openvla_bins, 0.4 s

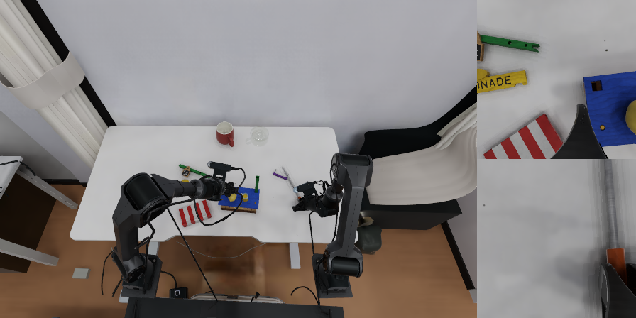R 279 185 1147, -18 5 98, 93 -32 19, 11. L -68 108 1029, 7 6 100, 98 18 -8, 48. Camera 1090, -1 -52 -85

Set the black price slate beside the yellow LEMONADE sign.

128 128 128 128 128 128 0 97 121 145 113 128 138 129
